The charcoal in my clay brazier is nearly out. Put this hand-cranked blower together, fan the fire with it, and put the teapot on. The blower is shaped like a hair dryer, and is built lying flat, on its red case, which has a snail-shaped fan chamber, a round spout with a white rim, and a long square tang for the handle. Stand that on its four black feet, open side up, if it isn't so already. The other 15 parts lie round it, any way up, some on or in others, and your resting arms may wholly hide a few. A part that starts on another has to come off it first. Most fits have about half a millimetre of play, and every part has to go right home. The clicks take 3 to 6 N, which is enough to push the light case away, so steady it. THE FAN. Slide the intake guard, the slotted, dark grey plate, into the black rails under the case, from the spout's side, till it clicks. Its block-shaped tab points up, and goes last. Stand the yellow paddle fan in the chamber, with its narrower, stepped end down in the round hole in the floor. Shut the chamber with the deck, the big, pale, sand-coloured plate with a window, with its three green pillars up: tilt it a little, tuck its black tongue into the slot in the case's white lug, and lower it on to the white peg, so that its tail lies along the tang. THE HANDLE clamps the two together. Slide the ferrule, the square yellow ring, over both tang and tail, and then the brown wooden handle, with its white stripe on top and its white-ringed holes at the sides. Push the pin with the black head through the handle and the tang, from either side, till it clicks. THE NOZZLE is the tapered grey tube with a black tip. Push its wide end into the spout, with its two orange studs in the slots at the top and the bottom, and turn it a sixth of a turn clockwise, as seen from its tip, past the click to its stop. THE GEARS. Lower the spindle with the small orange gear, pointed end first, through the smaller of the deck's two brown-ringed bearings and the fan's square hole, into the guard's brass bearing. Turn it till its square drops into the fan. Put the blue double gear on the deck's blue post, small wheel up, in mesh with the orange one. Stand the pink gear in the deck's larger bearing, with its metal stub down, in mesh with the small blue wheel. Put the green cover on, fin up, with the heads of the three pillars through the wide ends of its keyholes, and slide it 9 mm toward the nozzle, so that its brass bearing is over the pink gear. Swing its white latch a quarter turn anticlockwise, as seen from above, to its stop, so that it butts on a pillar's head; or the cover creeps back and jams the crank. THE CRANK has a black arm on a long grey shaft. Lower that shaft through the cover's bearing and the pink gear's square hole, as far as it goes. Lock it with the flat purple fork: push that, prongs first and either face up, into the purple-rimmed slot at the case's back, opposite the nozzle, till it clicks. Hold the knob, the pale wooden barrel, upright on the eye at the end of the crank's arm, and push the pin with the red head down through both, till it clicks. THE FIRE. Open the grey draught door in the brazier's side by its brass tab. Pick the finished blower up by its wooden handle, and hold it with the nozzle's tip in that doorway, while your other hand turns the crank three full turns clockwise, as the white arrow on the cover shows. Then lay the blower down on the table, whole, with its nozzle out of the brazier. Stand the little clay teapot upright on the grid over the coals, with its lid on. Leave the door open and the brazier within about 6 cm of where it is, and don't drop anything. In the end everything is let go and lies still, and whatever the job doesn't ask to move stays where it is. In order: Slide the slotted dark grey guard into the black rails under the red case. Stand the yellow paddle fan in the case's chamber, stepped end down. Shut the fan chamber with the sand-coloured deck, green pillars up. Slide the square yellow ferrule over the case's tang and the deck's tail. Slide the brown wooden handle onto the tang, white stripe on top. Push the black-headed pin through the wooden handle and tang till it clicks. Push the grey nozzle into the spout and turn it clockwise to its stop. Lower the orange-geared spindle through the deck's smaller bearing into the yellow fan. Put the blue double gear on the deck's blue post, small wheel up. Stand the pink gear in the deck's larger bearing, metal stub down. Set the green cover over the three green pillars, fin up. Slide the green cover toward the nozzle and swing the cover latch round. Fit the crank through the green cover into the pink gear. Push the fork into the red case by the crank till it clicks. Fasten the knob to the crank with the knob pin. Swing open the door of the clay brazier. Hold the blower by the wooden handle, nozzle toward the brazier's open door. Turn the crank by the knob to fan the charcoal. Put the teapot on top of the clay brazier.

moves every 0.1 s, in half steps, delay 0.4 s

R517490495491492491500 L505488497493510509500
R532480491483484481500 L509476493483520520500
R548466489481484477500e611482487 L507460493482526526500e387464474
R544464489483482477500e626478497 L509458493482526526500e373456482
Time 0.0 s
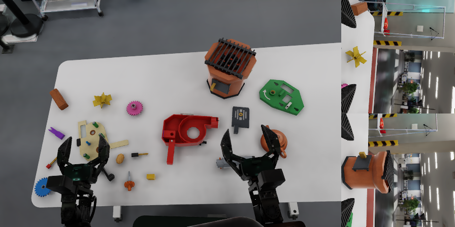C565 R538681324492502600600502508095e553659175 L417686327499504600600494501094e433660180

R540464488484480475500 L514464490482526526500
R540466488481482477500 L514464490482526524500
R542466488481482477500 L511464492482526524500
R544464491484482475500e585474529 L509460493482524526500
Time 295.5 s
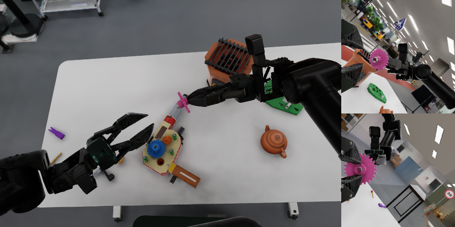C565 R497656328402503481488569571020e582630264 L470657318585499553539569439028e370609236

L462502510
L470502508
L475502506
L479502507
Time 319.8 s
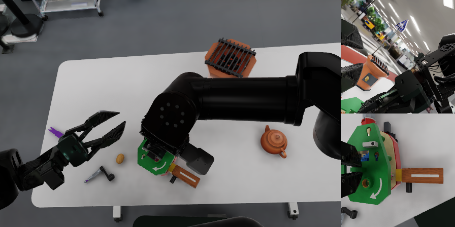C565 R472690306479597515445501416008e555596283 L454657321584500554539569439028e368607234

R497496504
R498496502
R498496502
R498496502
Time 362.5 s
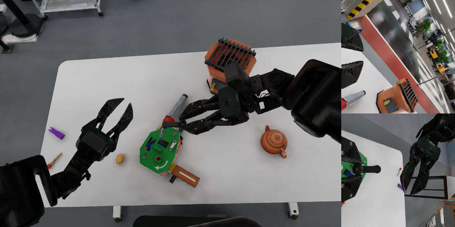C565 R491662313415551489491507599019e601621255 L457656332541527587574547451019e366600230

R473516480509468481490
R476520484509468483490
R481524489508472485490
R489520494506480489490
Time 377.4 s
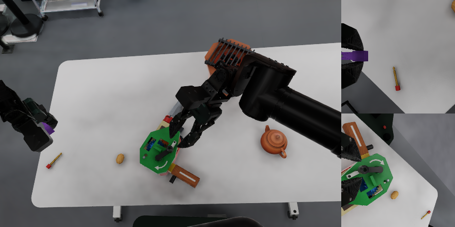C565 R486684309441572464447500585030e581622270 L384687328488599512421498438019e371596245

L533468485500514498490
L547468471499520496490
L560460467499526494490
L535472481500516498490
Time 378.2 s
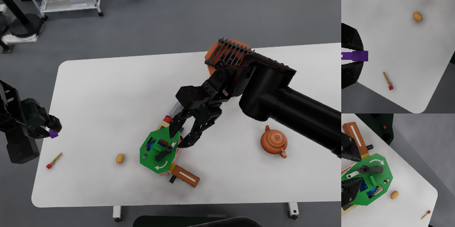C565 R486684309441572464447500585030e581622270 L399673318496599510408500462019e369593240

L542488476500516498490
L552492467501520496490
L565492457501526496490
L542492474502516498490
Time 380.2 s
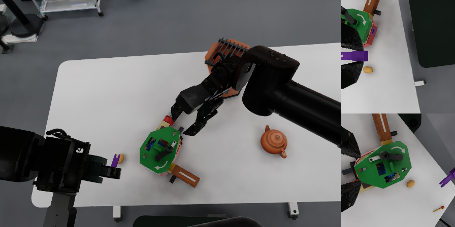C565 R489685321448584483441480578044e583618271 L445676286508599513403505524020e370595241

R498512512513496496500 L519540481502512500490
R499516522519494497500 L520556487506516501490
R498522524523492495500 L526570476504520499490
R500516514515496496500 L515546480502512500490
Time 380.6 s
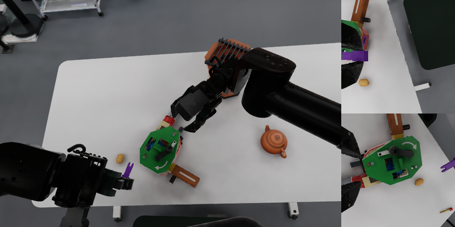C565 R490688326451587491438472574044e582618271 L451684282511598516406505534020e371597244

R498516514515494496500 L515546484502510500490
R498520526523492495500 L519558495506514501490
R500522524521494495500 L518560489504514501490
R497524522523494495500 L515550496502510500490
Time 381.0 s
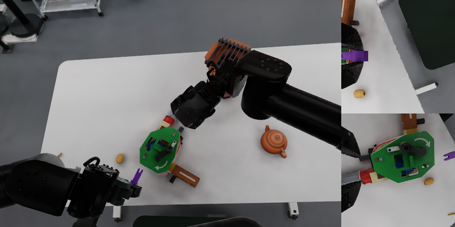C565 R490691330454589502435465567044e582618271 L454696279512598518410503544020e373601248

R494526523525492496500 L516542504
R496526516519492495500 L513534510502504500490
R493526509511496496500 L507518505
R489524506509498497500 L502506498
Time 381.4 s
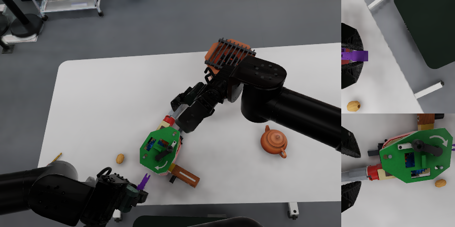C565 R490694337456589515431456558044e582618271 L458706279514597522415500552020e376605252

R491522503506498499500
R492520501504498499500
R493518503504498499500
R490518502
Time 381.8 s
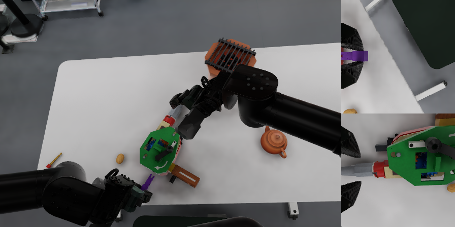C565 R490698341458588524428452551044e581619271 L459710280514596522416500554020e378608254

R493518503504498499500
R492514501
R494510497
R496506497
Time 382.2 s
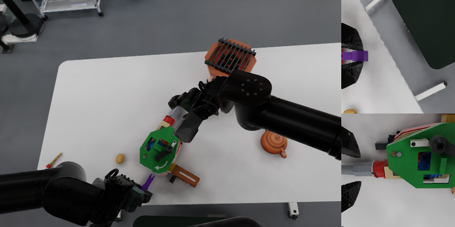C565 R489701342458587526428451549044e580620271 L459710280514596522416500554020e378608254

R496504497
R496504497
R497504495
R498504498
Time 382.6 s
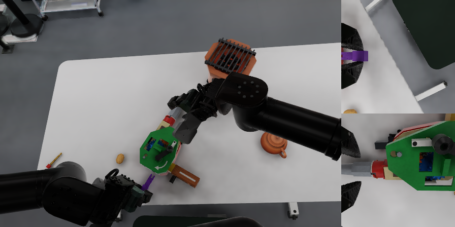C565 R488702342459587527427450547044e579621271 L460710280514596522416500554020e378608254

hold
hold
hold
R491516503
R483528505
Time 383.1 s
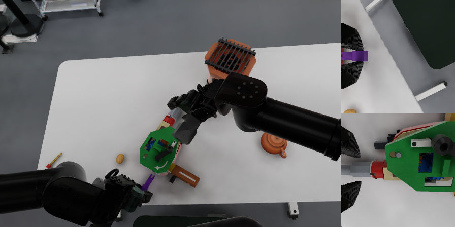C565 R488703342459587527427450547044e578621271 L460710280514596522416500554020e378608254

R486528502
R491522505
R495518507
R493518505
R495516505
R495514503
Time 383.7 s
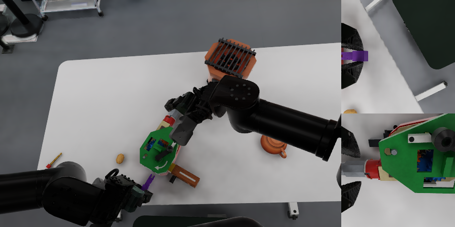C565 R485707343458587527427450547044e574623272 L460710280514596522416500554020e378608254

R495512503
R495514503
R495512503
R500508502
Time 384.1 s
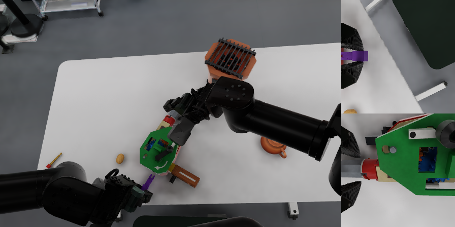C565 R484710344458587527427450547044e571624272 L460710280514596522416500554020e378608254

R500502502
R500500502500500502460
R500500500500500502460
R502500500500500500463
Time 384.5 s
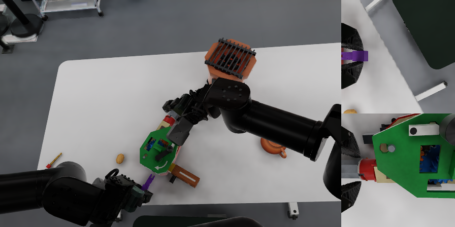C565 R483713344458587527427450547044e570625272 L460710280514596522416500554020e378608254

R502500500500500500468
R500500500500500500468
R500500500500500500468
hold
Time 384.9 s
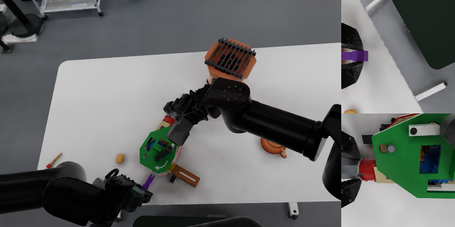C565 R483713345458587527427450547032e569625272 L460710280514596522416500554020e378608254

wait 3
L502500502
L501498504498500502490
L503498509
L505498517
L505498517
L508496515
L508496515
L506498515
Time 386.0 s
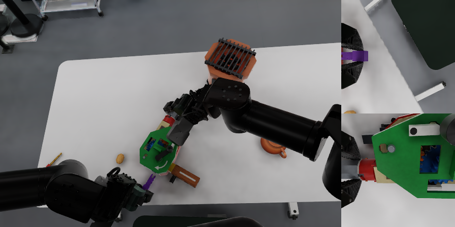C565 R483713345458587527427450547032e569625272 L460711281514597521416500554020e379608256

L506498515
L500500500
L500500500500500500490
hold
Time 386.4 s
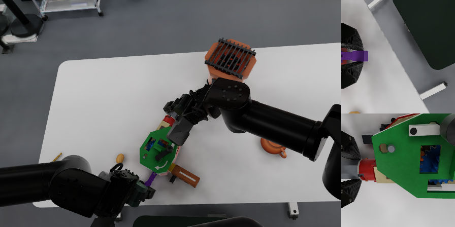C565 R483713345458587527427450547032e569625272 L462710283513597520416500554020e380608258

hold
hold
hold
L500496502
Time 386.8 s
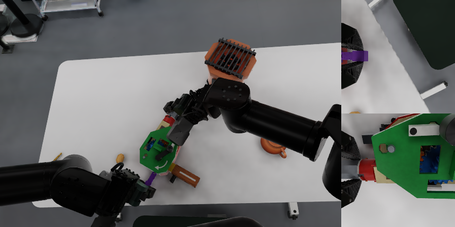C565 R483713345458587527427450547032e569625272 L462711283513597521416500554019e381608258

L500492502498500498490
L503494509
L506496515
L506496515
L506496515
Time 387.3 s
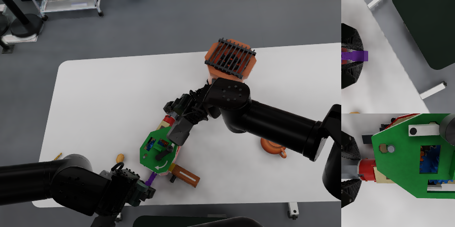C565 R483713344458587527427450547032e569625272 L462710283514597519416501554019e381608258

L507496517
L508496515
L508496515
L509496518
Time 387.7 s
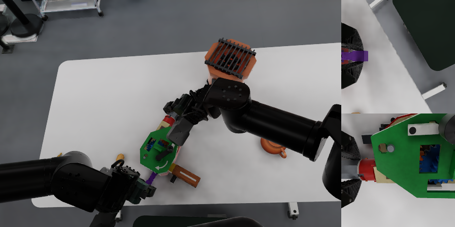C565 R482713344458587527427450547032e569625272 L462710284514597519416502554019e382608259

L508496515
L504496511
L501496506
L501496506
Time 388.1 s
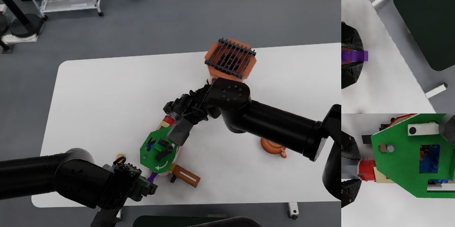C565 R482713344458587527427450547032e569625272 L464710286514597519416502554019e383608260

L501498506
L501498504
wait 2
L503500509
L506502513
L510502516
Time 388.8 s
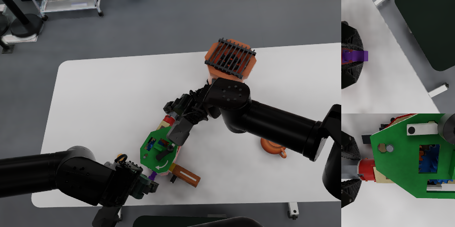C565 R483713345458587527427450547032e569625272 L464710287514597519416502554019e383608261

L510500514
L510500514
L508500515
L508498515
L508498513
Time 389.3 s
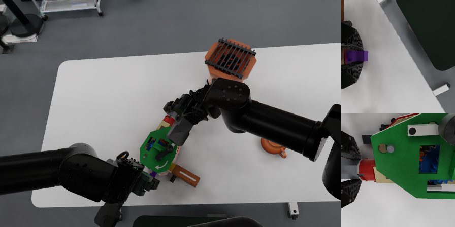C565 R483713345458587527427450547032e569625272 L466710289514597520416501554020e385608263

L506498511
L504496515
L505496517
L505496519
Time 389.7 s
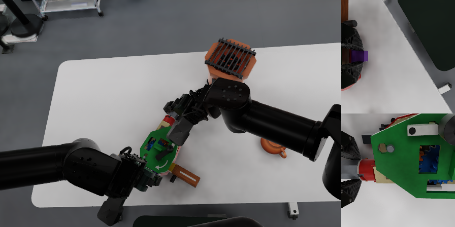C565 R483713345458587527427450547032e569625272 L467710291514597519416502554020e386608265

R497500495 L504496515
R495500493 L502496512
R493500493 L500496512
R493500493 L500496512
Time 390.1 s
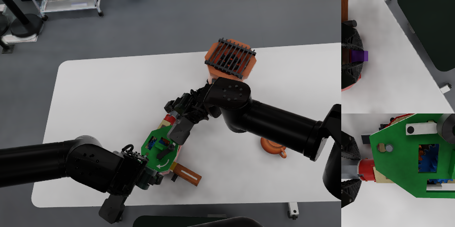C565 R484713346459587528427450547032e570625272 L468710292514597518416502554020e388608266

R493500493 L500496512
R493500493 L500496512
R491500493 L500498512
R491500493 L500498512
R491500493 L500498512
R491500491 L500498512
R489500490 L502498512
R490500488 L502496512
R490500488 L502496512
R488500486 L502496514
R488500486 L502496514
R486500486 L502496514
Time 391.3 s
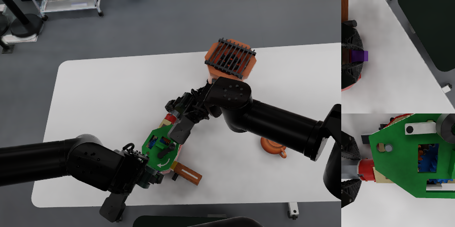C565 R484713346459587528428450547032e570625272 L468710293514597518416502554020e388608266

R486502486 L502496514
R486502486 L500496514
R486500486 L500496514
R486500486 L500496514
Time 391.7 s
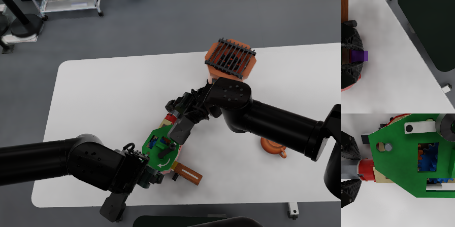C565 R484712346459587529428450548032e570625272 L469710293514597518416502555020e388608267

R486500486 L500496514
R486500486 L500496514
R486500486 L500496514
R486500486 L500496514
R491500491 L499498506502500500490
R498500498500500500490 L500498498500500500490
R498500498500500500514 L500498498500500500514
R497500495500500500508 L500498500500500500508
R497500495500498500506 L500500500500500500506
L497504493
L497504493
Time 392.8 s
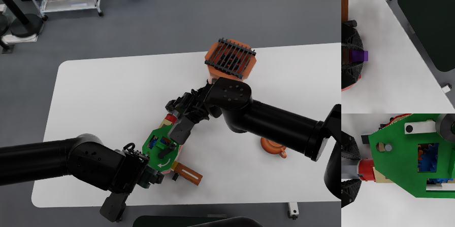C565 R484712346459587529428450548033e570625272 L469710293514597518416502555020e388608267

L497504493
L497504493
R506488499 L497490493
R513474494 L495476491
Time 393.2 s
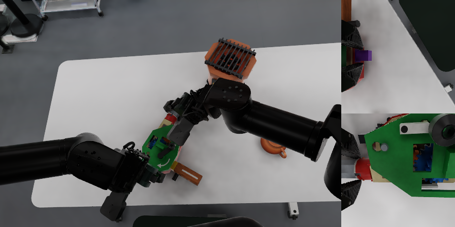C565 R483712345459587528427450547039e571625272 L469709294515597519416502554026e388607267

R520454491 L493452491
R520438489 L493434493
R509456495 L498454498
R500480500 L502482502
R498496500
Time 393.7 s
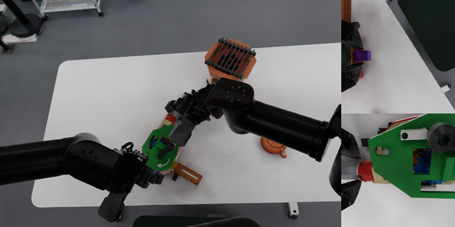C565 R486709343460587528427451547039e574623272 L468705292514598517416502554026e387606266

hold
hold
hold
L486476502
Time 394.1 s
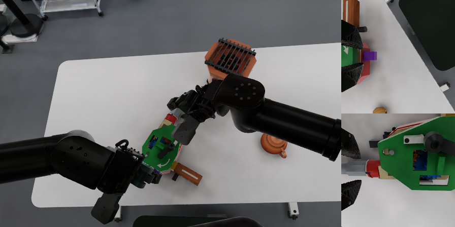C565 R487703343459587528427450547039e578621271 L467700291514597518416502554026e384602264

L469452503
L449460514500502502500
L436480519497504504500
L428492523497502504500
L427496525497502504500
L428500523497502504500
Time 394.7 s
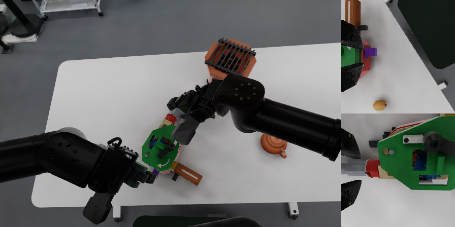C565 R487703343459587528427450547039e578621271 L462694291514598517417502556026e381599261

L428502523497502504500
L455500517
L455500517498500502500
L441500517497502504500
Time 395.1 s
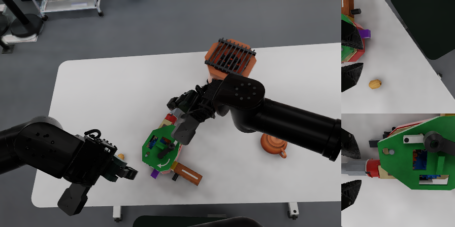C565 R487703343459587528427450547039e578621271 L447693295512598513419502558026e377596255

L424500523497500506500
L457500514
L457500516498500502500
L443502515498504502500
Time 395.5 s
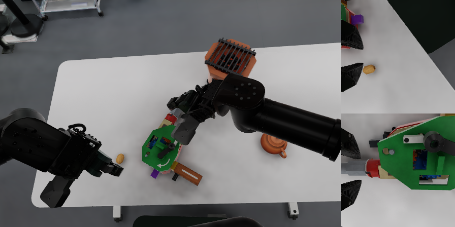C565 R487703343459587528427450547039e578621271 L436694297509599511420501560026e375595252

L426500523497502504500
L455498513
L457498516498500502500
L443502515498502502500
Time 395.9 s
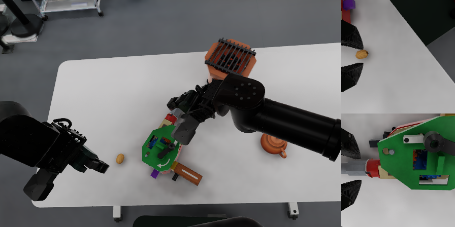C565 R487703343459587528427450547039e578621271 L425694300508599509421500562026e373595249

L426502519497502504500
L456500509
L456502509497500504500
L441504513495502503500
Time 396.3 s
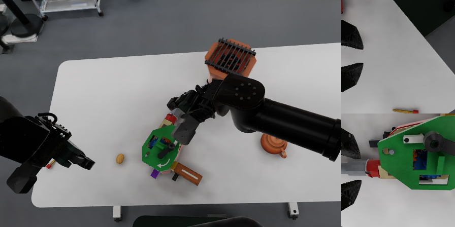C565 R487703343459587528427450547039e578621271 L416695303506600507422501563026e372594247

L425504515495502503500
L456502507
L456504507498500502500
L448506512495502503500
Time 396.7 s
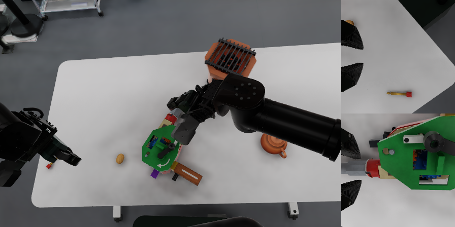C565 R487703343459587528427450547039e578621271 L403695306504600505424500565026e371594245

L437506513e502490502
L454506509498502502500
L464512509
L475520504498502502500
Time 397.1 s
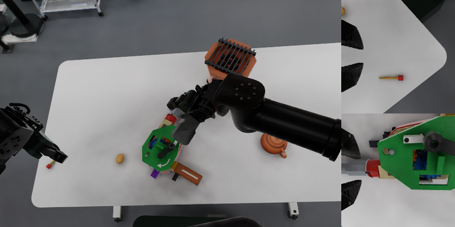C565 R487703343459587528427450547039e578621271 L392695308502600503425500566026e371593244

L479520503
L484518500
L486516500
L488514500
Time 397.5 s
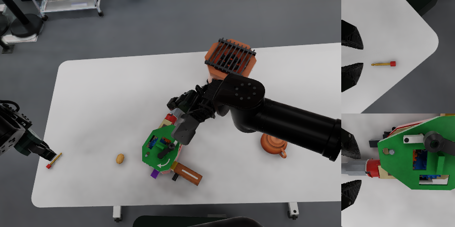C565 R487703343459587528427450547039e578621271 L384697311501600502425499567026e371592244

L488514500498500502500
L488514500
L490512500
L492508499
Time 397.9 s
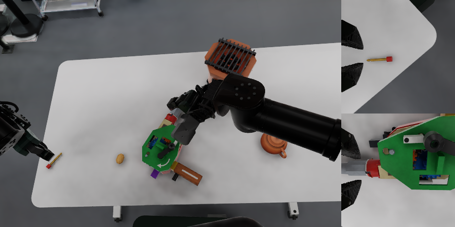C565 R487703343459587528427450547039e578621271 L382700311501600502426499567026e371593245

L496504497
hold
hold
hold
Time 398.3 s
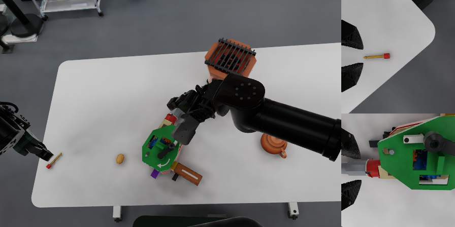C565 R487703343459587528427450547039e578621271 L380702311500600501426499567026e371594246

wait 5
L500524502498494500500
L498540502498490500500
L496540499498490502500
L498532502500494502500
L502526502
L502522500
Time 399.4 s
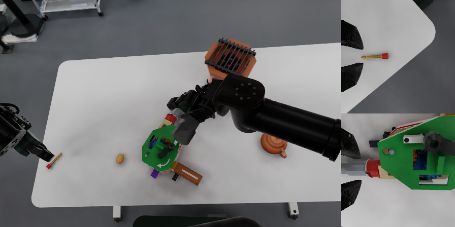C565 R487703343459587528427450547039e578621271 L380706311500600500423500564026e372594247

L502518502
L502514502
L500508502
L502510502
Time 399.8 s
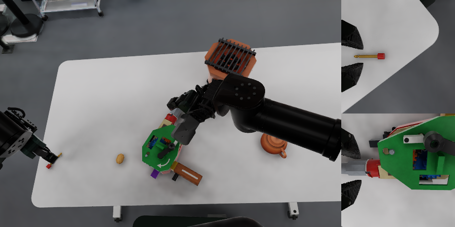C565 R487703343459587528427450547039e578621271 L379712311499600499422500562026e374597250

L502512502
L502514500
L500508500
hold
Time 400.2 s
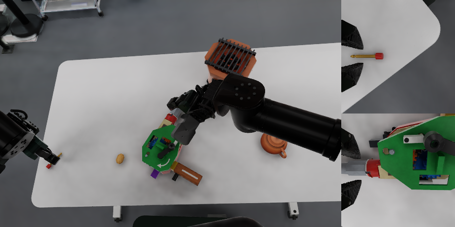C565 R487703343459587528427450547039e578621271 L379714311499600500422500562026e374598251

L502500502500500500473
L502500502500500500473
L502500502500500498481
L502500500500498498495
